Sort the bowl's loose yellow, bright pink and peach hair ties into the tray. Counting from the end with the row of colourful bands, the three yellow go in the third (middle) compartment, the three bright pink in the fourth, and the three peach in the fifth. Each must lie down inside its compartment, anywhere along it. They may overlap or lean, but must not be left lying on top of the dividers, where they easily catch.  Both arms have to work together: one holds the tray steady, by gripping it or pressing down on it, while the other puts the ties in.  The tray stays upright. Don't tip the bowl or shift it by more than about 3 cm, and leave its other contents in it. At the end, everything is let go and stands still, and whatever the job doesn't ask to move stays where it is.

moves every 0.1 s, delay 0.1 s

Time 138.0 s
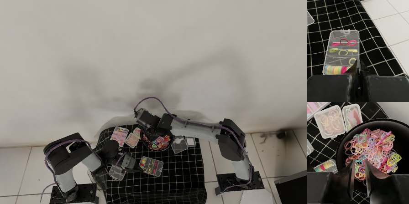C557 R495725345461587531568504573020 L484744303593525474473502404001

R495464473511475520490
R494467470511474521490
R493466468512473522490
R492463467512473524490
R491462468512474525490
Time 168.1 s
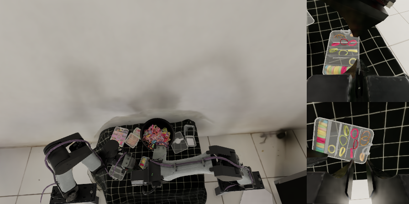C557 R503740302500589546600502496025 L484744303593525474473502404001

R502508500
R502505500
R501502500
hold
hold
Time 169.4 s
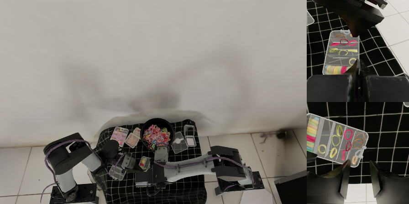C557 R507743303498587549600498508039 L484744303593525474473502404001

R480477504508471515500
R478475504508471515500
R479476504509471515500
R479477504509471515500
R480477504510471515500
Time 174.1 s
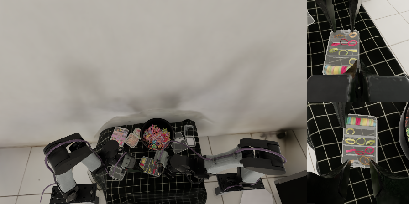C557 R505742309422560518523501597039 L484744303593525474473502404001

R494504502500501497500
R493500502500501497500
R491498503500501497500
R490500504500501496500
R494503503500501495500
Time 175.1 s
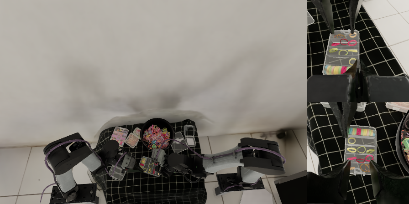C557 R501738310421559518523501597039 L484744303593525474473502404001

R501510501500501495500
R502507501500501496500
R502504500
hold
hold
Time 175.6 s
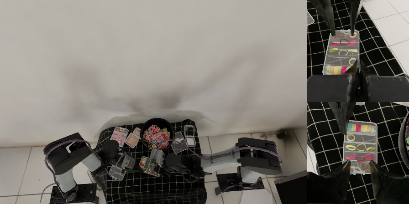C557 R502741310424563517523501597039 L484744303593525474473502404001

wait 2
R499502501
R498504502
R498506502
R496504502
R496501502
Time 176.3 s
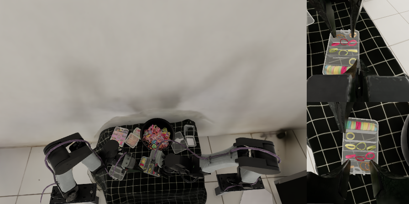C557 R502743310425564517523501597039 L484744303593525474473502404001

R496501503
R497500502
R496500502
R495501503
R494502503
R492502504
R490502504
R489502504
R488502505
R489502505
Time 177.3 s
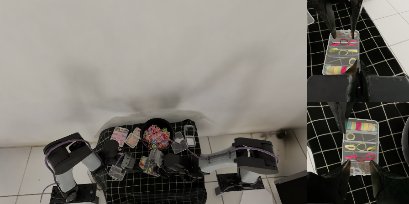C557 R501743310425564517523500597039 L483744304593524474473501404001

R490502504500500503500
R490502504500500503500
R490502504500500503500
R490502504500500503500
R490502504500500503500
R490502504500500503500
R491502504500501503500
R491502504500501503500
R491502504500501503500
R491502504500501503500
R491502504500501503500
R491502504500501503500
R493501503500501503500
R496500503500501503500
R499499502500501503500
R499499502500501503500
R499498502500501503500
R498496502500501503500
R497496502500501503500
R496496502500501503500
R496497502500501503500
R496496502500501503500
R496496502500501503500
R496496502500501503500
R496496502500501503500
R496496503500501503500
R496496502500501503500
R496496502500501503500
R496496502500501503500
R496496503500501503500
R496496503500501503500
R496496502500501503500
R496496502500501503500
R496497502500500502500
R496496501
R495496501
R494495501
R494495501
R494495501
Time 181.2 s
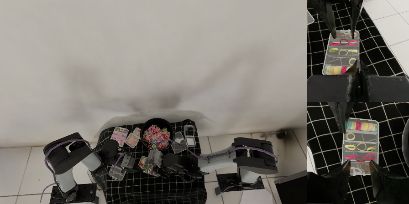C557 R501743310426565517523500597039 L483744304593524474473501404001

R494495501
R494495501
R494495501
R494495501
R494495501
R494495501
R494495501
R494496501
R494495501
R494495501
R494495501
R494493501500500503500
R493490502500500504500
R493490501500500504500
R493490501500500504500
R493490501500500504500
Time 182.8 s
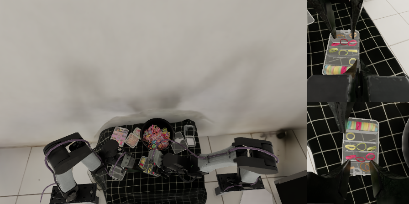C557 R501743310426566517523500597039 L483744304593524474473501404001

R493490502500500504500
R493490502500500505500
R493490501500500505500
R493491501500500505500
R493491501500500505500
R493491501500500505500
R493491501500500504500
R493491501500500504500
R494491501501500504500
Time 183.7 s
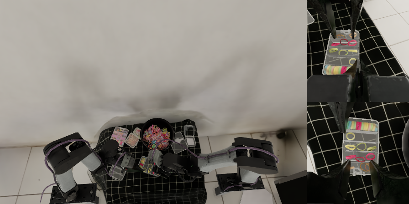C557 R501743310426566517522501597039 L483744304593524474473501404001

R494492501501500504500
R494492501501500504500
R494492501501500504500
R495493501501500504500
R505503499
R512511498499500494500
R513513498499500493500
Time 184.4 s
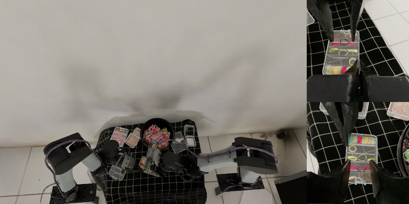C557 R496738311420558517522502597039 L484744304593525474473502404001

R513513498499500493500
R512513498499500493500
R511512498499500494500
R509510499500500495500
R507507499500500497500
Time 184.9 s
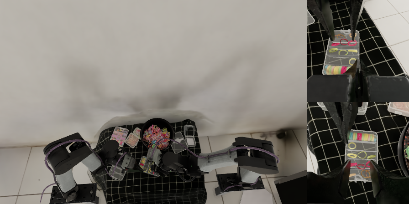C557 R498739311422561517522501597039 L484744304593525474473502404001

R505505499
R502502500
hold
R499499500
R499499500
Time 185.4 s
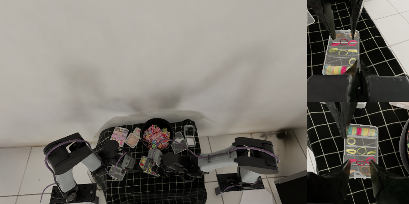C557 R499741311424563517523501597039 L484744304593525474473502404001

R500501501500500500500
R501504502500501499500
R501505502
R501506502
R500506502
R498507503500501498500
R497507503
R496507503
R495507504
R493507504
R493507504
R493507504
R494507504
R494506504
R496505503
R499504502
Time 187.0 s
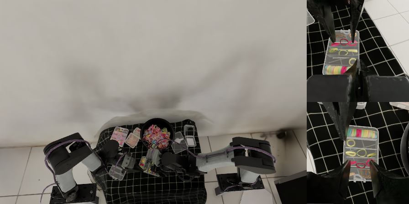C557 R498742311425563517523501597039 L484744304593525474473502404001

R501504501
R502503501
R502503501
R502503501
R502503501
R502503501
R502503501
R502503501
R502503501
R503504501
R504506501
R505507500500500498500
R506508500
R507508500
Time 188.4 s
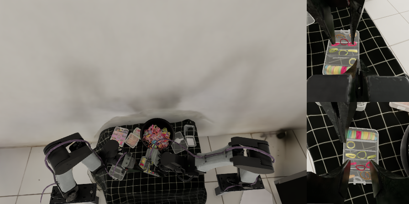C557 R497742311424563517523501597039 L484744304593525474473502404001

R507508500
R507508500
R508509500500500497500
R508508500500500497500
R508508499500500497500
R508508499500500497500
R507508500500500497500
R507508499499500496500
R507508499499500496500
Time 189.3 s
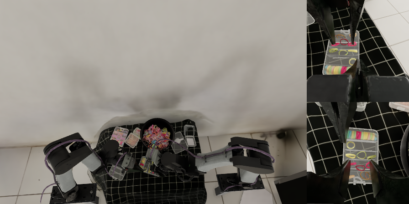C557 R497742311424562517523501597039 L484744304593525474473502404001

R507508499499500496500
R506507500500500497500
R506506500500500497500
R505506500500500497500
R505506500500500497500
R505506500500500497500
R505506500500500497500
R505506500500500497500
R505506500500500497500
R505506500500500497500
R505506499500500497500
R505506499500500497500
R502502500500500498500
R498497501500500499500
R497494501500500501500
R495490501
R495488501500500502500
R494485501
R491485502500503503500
R489485504500505503500
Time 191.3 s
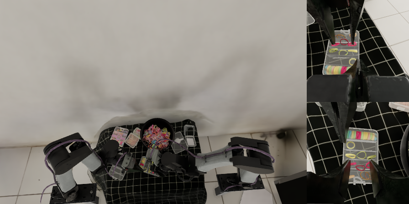C557 R497742311424562517523501597039 L484744304593525474473502404001

R487485505500507503500
R487486505501506503500
R487487504501505504500
R489490502501503504500
R490492501501503503500
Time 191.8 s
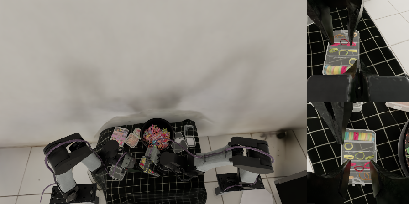C557 R497742313425563520527501596039 L484744304593525474473502404001

R489492500501502503500
R489492500501502503500
R490492499501501503500
R491492498500501503500
R491492497500501503500
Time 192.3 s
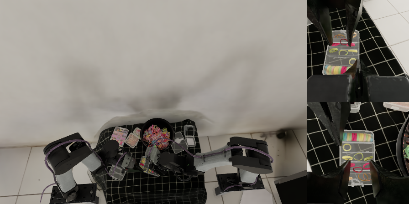C557 R497742313426563522528500596039 L484744304593525474473502404001

R490492497500500503500
R491492497
R492492498
R493492498500500503500
R493491498500500503500
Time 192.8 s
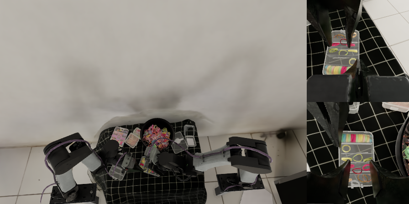C557 R496742314426564523529500596039 L484744304593525474473502404001

R494492498500500503500
R495493498
R495493498500499503500
R495493498500499503500
R495493498500499503500
R495493498500499503500
R495494499500499503500
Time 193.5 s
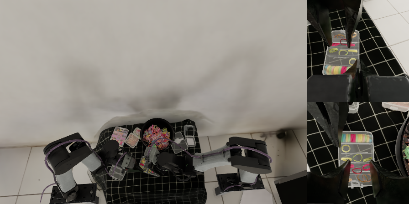C557 R496742314427564523530499595039 L484744303593525474473502404001

R496494499
R496494499
R496494499
R496494499
R496494499
R496494499
R496494499
R496495500
R496495500
R496495500
R497495500
R497495500
R497496500
R498496500
R499497500
R499498500
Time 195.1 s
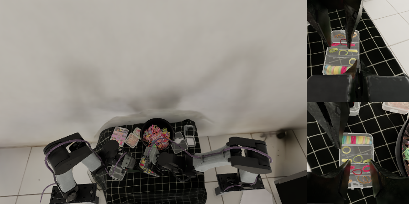C557 R495742314426563523530500596039 L484744303593524474473501404001

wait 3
R499499497
R499499494500499500500
R499499494
R500500496
R500502499499500499500
R501504500
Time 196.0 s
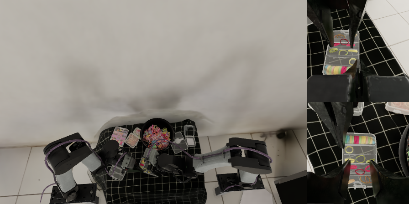C557 R495741312425562522528500596039 L484744303593524474473501404001

R501505500
R501505500
R502505500
R502506500
R502506500
R502506500
R502506500
R502506500
R502506500
R502506500
R502506500
R502506500
R502505500
R502505500
R502505500
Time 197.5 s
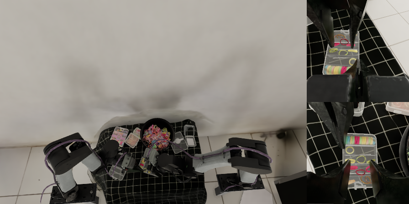C557 R495742312425562522528501596039 L484744303593524474473502404001

R502504500
R502503500
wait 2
R500502501500500499500
R499503501
R498503501
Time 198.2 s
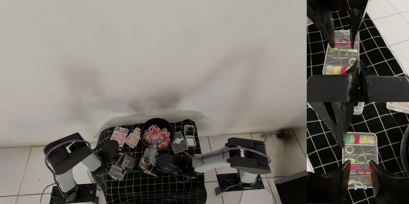C557 R495743312426563522529500596039 L484744303593524474473502404001

R497502501
R496502501
R496502501
R495502501
R495502502
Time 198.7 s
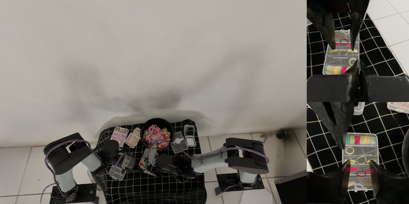C557 R494743312425563522529501596039 L484744303593525474473502404001

R495502501500500498500
R496502501
R497501501
R498500501
R498500501
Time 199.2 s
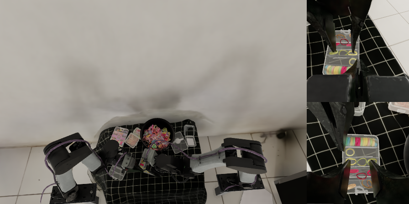C557 R493744312425563522529501596039 L484744303593525474473502404001

R498500501
hold
hold
hold
hold
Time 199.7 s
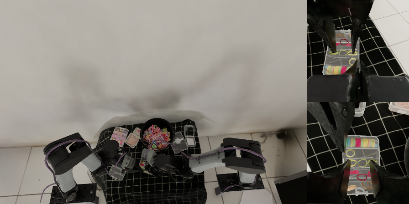C557 R492744312426564522529500596039 L484744303593525474473502404001

hold
hold
hold
R499494501
R498490501501500502500
R498486501501500503500
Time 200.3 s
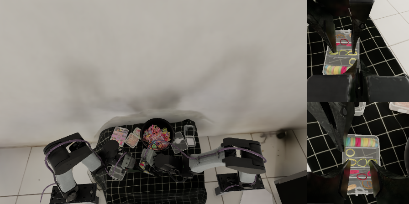C557 R493744312427564522529500596039 L484744303593525474473502404001

R499482501501500505500
R509479498501498505500
R519476495501497505500
R520479495501497504500
R522487495501497503500
